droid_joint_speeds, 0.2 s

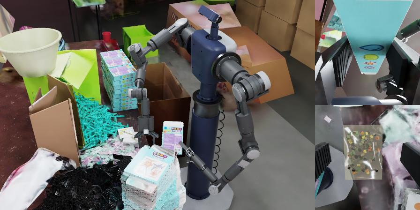R joints -24 104 6 -54 67 68 -6, 443 113 47, 8 29 -95, 96 -30 -1, 75. L joints -72 -86 107 -49 -136 89 44, 215 108 -2, 39 -84 38, 23 49 84, 35. Camera 869 1473 1329, -28 -78 -56, -94 34 0

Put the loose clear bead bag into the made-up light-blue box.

[-0.07, 0.02, -0.05, 0.07, -0.05, -0.10, -0.07, 0.00, 0.00, 0.00, 0.00, 0.00, 0.00, 0.00, 0.00, 0.57]
